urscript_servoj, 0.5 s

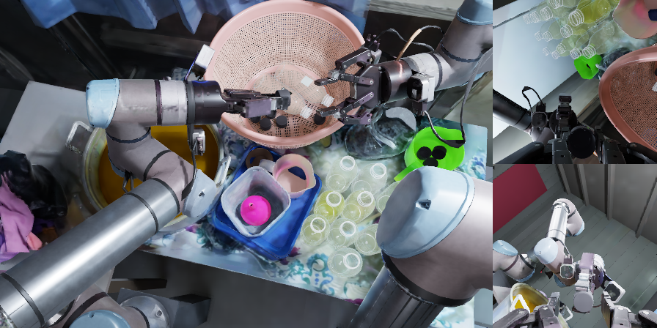R joints 80 -51 66 1 -38 -57, 513 -46 351, -45 88 16, 68 22 70, 52. L joints 65 -87 124 -188 -130 -28, 494 32 353, 34 -87 -36, 53 49 -69, 32. Camera 190 -30 928, 29 16 -95, 19 -98 -10
servoj([1.4025, -0.8924, 1.1433, 0.0200, -0.6692, -0.9947]) # right
rq_move(104) # right
servoj([1.1352, -1.5201, 2.1590, -3.2747, -2.2693, -0.4864]) # left
rq_move(162) # left

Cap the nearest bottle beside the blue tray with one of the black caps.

servoj([1.5031, -0.9092, 1.1989, 0.1554, -0.5845, -1.1542]) # right
rq_move(105) # right
servoj([1.1216, -1.5585, 2.1831, -3.3114, -2.2788, -0.4992]) # left
rq_move(255) # left
